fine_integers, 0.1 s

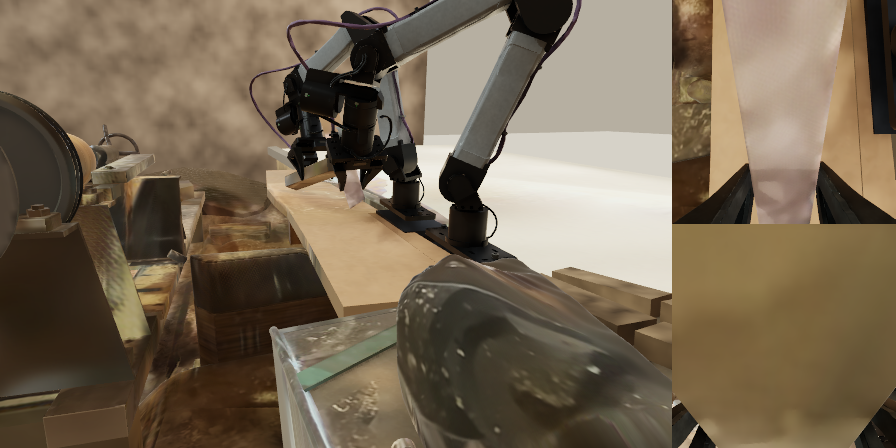R 184 -298 108, -5 41 -91, -99 -16 -2, 74. L 160 -20 126, -3 -51 -86, -100 0 4, 37. Camera 356 782 263, -19 -95 -25, -98 20 -1
18407,-29841,10753,-21526,18151,4515,7436,15986,-1959,12604,19132,-18970,4851,3672

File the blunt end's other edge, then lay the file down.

18402,-29857,10743,-21535,18154,4517,3372,16013,-3728,12298,18715,-18676,5135,0
